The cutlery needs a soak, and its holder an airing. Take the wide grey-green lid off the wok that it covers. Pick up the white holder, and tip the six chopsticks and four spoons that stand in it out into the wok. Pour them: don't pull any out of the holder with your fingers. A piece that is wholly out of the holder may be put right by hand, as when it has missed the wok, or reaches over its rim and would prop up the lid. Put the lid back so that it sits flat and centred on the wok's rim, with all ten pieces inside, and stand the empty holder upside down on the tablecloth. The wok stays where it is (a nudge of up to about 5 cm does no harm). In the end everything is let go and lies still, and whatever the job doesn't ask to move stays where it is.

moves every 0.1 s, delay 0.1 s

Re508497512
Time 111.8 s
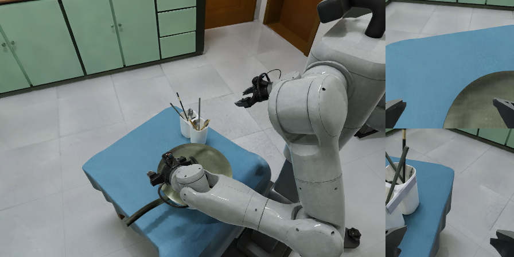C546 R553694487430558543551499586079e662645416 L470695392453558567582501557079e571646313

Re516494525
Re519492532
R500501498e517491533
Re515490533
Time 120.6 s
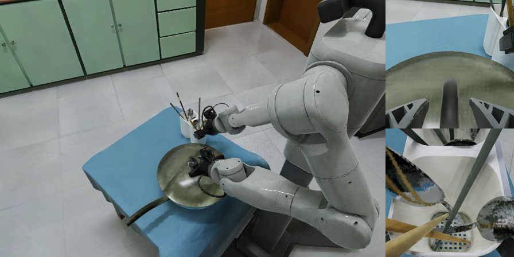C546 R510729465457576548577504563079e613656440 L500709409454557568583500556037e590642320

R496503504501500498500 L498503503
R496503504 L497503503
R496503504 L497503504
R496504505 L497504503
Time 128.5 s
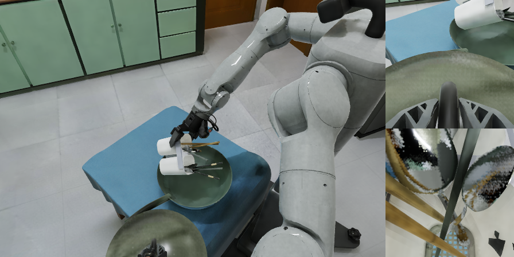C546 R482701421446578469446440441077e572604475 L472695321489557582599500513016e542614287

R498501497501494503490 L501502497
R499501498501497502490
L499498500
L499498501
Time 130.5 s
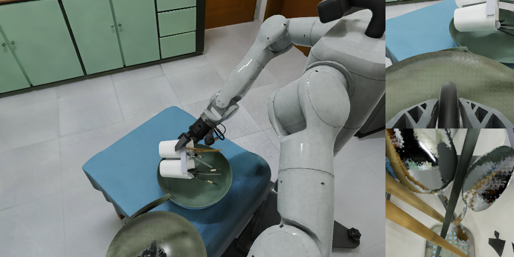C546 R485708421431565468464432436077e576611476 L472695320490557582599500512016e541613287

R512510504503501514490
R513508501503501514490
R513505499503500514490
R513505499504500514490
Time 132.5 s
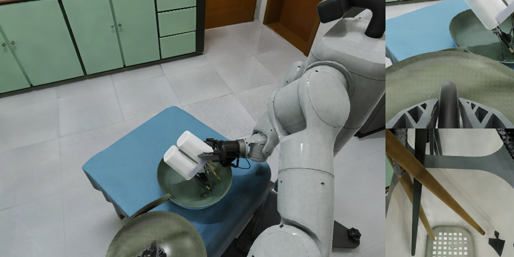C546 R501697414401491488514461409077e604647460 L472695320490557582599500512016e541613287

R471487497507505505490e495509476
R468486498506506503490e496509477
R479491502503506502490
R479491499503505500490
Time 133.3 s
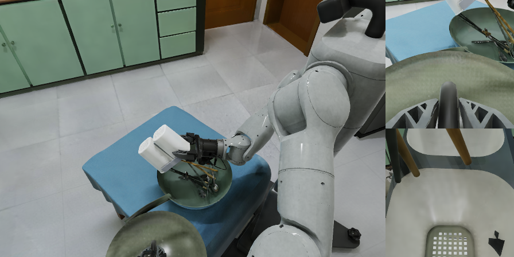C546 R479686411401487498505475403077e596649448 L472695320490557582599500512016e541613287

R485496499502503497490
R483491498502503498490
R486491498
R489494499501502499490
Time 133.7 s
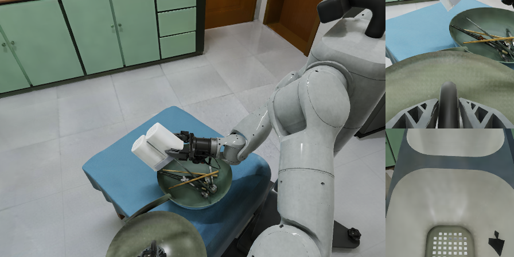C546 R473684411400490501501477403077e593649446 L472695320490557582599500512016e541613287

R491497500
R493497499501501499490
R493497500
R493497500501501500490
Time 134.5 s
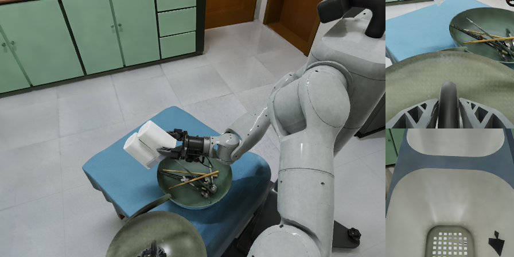C546 R467681410400491504497480402077e589648443 L472695320490557582599500512016e541613287

R501502500
R501502500
R501502500
R501502500
R501502500
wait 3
R503502506500500499490 L501500505500499500490
R505503513501501498490 L503501510500498500490
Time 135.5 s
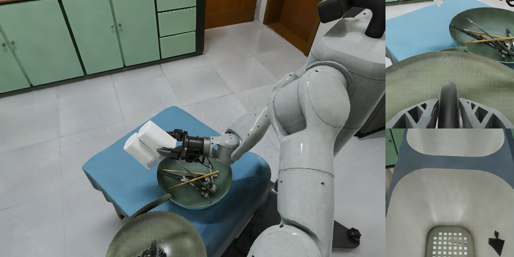C546 R467681410400492505497480402077e590648443 L472695321490557581599500513016e542613287

R509506526502502497490 L507501518500497500490
R510506534503502496490 L509502523500497499490
R510505533502502497490 L509501522500498499490
R510504533502502497490 L508501521500497500490
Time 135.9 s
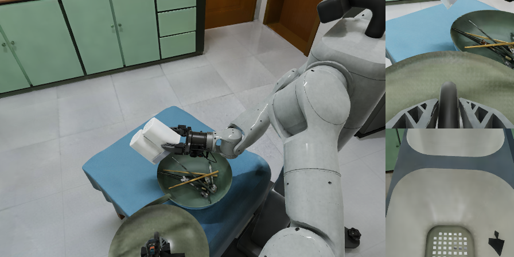C546 R471684419400497506494483402077e594648450 L473696328486557581599500517016e546612285

R511505534502502497490 L509501523500497500490
R512506538503502497490 L510501526500497500490
R508504527502502498490 L507500518
R508504526502502497490 L507500518501498500490
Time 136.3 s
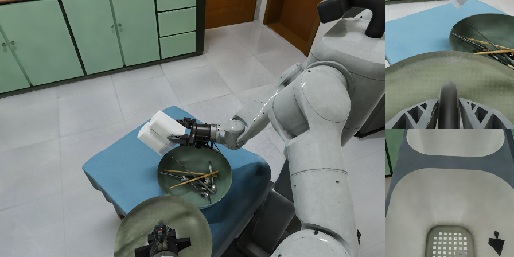C546 R476687433400501509491486401077e600647459 L477696338483558580598500521016e552611284

R509505530502502497490 L507502521500496500490
R512506539503502496490 L510502527501497500490
R508504528503501497490 L509501519
R508505526502502498490 L508501519500498499490
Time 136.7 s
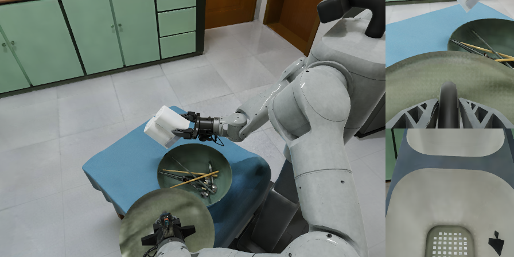C546 R479689443401506511488490401077e603645464 L478697345479557579597500525016e555611284

R509509529502502498490 L508502523500496500490
R512513537503502497490 L512502529501497500490
R507508526502502498490 L509502518
R506511523502502498490 L508500519500498500490
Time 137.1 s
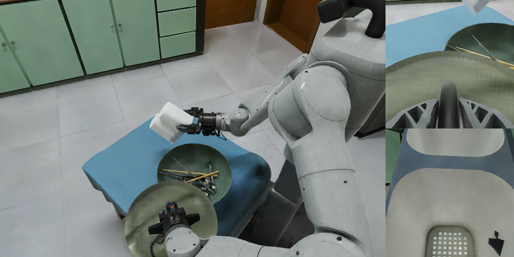C546 R483693453401509513486493401077e606644467 L481697353476557578596500529016e558612284

R507517523502501498490 L507501523500496500490
R510524531502502497490 L512501530501497500490
R508517522502502497490 L508501519
R507518519502502497490 L507499521501498500490
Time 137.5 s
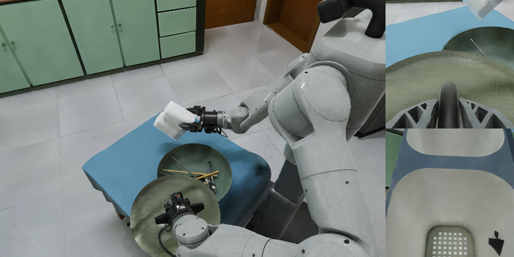C546 R486701463402512516484496401077e607644468 L484698362473558577594500533016e561614285

R507523521 L507501524501496500490
R510529526502502497490 L511500532502497500490
R506518517501502498490 L507500520
R505516512501501499504 L507499524501498500490
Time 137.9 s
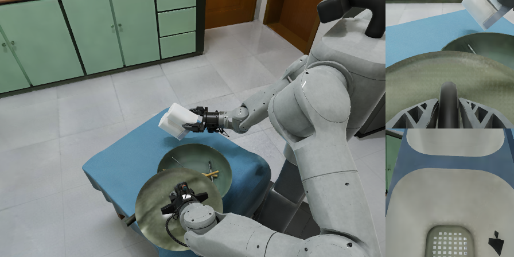C546 R488709470403514517483499402077e606645466 L486699369469558576593500538016e563616286

R506520512501501499500 L508501531500496500490
R507520512501502498490 L511498531502497500490
R509515506500501498490 L510498531502497500490
R510512500499500498490 L510501533500496500490
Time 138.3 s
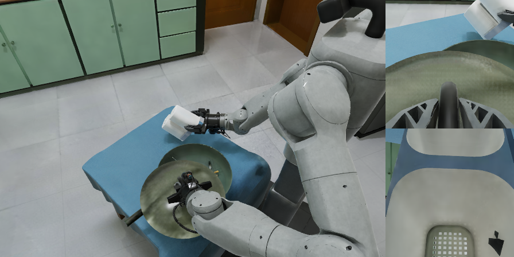C546 R491715474403516518481500402077e604646463 L489699378465558574591500542016e565620288

R510510501 L510498532501497500490
R515509500499500496490 L510497532502497501490e509518512
R520509499499500494490 L510499534501496501490
R520510499499500494490 L510498532502497500490
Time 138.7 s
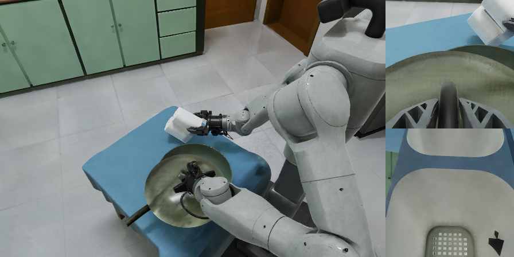C546 R494718473404519518481499402077e607646463 L492700389461559571588501548016e567626292

R521512497499500493490 L509497533502497500490
R525515496499500491490 L510499535501496500490
R523514497499500493490 L510497532502497500490
R524516498499500492490 L509499531502498501490
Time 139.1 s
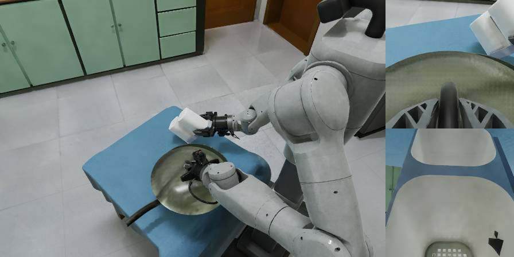C546 R501721472405527518481499402077e613645468 L495701400457559569585500553016e569633298

R527520497499500490490 L508504530501497501490
R529525497498500489490 L509510527502498500490
R528526497498501489490 L506514518502498500490
R519518499499501492490 L502510509
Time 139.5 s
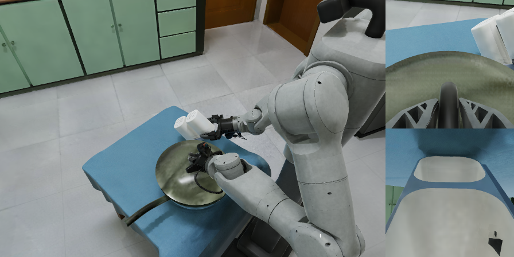C546 R509727470409538517482499402077e618644470 L498704410454558568583500556016e571639304

R517517500499500493490 L501508506
R515518501499500493504 L500508504
R516520501499501493490 L500510503
R514517502499501494493 L501507504
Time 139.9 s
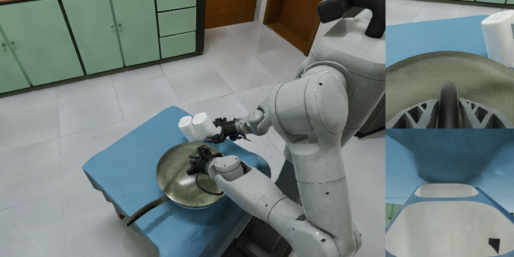C546 R514732469412545516482499402076e620643471 L498709410454558567582500557016e571641306

R512515501500500494494 L501503504
R510513501500500495493 L501501504
R508511501500500496490 L501501504
R508510501499500496504 L501502504
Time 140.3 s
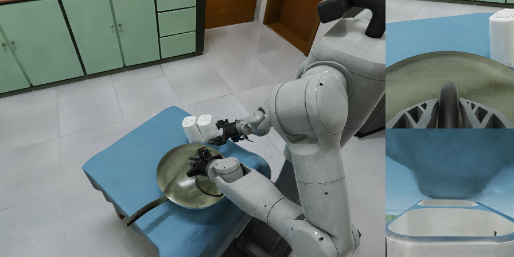C546 R517736469415550516481500402076e620644471 L498711410453558567582500557016e570641307

R508510500499500496500 L501502504
R508511500500500496500 L502502503
R508511500500500496500 L502503502
R507509500 L502503502
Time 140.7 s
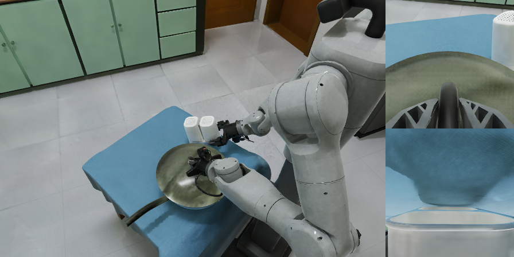C546 R517738469416553516481500402076e620644470 L498711411453557568582500557016e570642307

R505506501500500498490 L503503502
R504504501500500499504 L503503501
R504503501 L503503501
R503503500 L503502501
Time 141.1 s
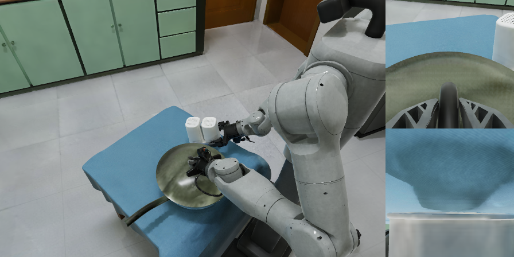C546 R518739469417554515482500402076e620644470 L497711411453557568582500557016e570642307

R503503500 L503502501
R503503500 L503503501
R503503500 L503503501
R503503501 L503502501
R503503501 L503502501
R503502500 L503503501
R502502500 L503503501
R502501500 L503502501
L503502501
L503503501
L503503501
L503502501
L503502501
L503503501
L503503501
L503502501
L503502501
L503503501
L503503501
L503502501
R500500501500500500514 L505503501
L507503502
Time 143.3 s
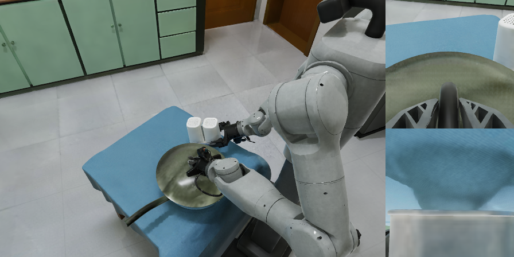C546 R519740469417554516482500402076e620644470 L497711411453557568582500557016e570642307

L508503502
R498498500 L508503502
R498498500 L508503501
R498498500 L506503501
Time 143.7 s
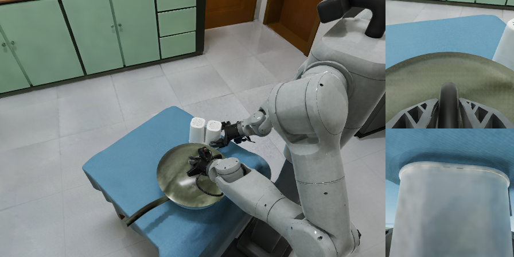C546 R520741469418555516481500402078e620644470 L498711411453556568582500557016e571642307

R498499500 L506503501499501499524
R498499500 L505503501499501499524
L505502501500501499520
R498499499 L504502501
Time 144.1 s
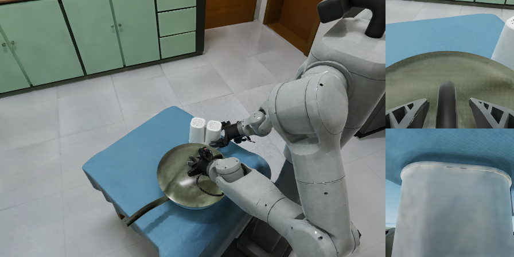C546 R520741469418555516481500402078e620644470 L499711411454557568583500556039e571642307

R498499499 L503502500
R498499499 L503503500
L503503500
R502496499 L504499498
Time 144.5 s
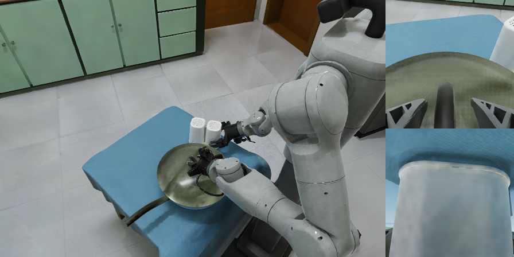C546 R519741469418555516481500402078e620644470 L499711412454557568583500556039e571641307

R505493499 L506496495
R512487499 L509489490
R518482498 L512484486
R522477497 L514478482
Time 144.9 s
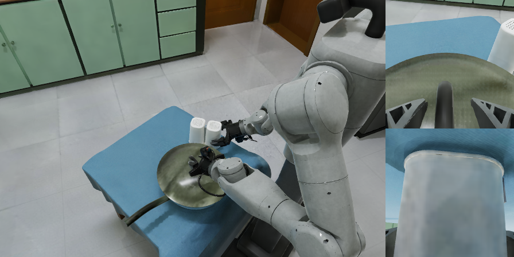C546 R522736468417554516481500402078e624642473 L501707409454557568583499556039e572638304

R524474496 L515476480
R525473496 L515477481
R525474495 L514480482
R520480496 L510487488
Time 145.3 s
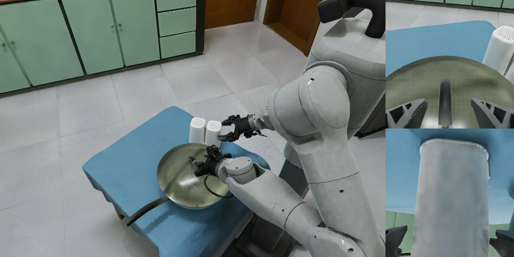C546 R531726467417554516481500402078e633635479 L506698402454557568583499556039e577630297

R515487497 L506495493
R511492498 L503498497
R509495498 L503499497
R508496499 L503500498
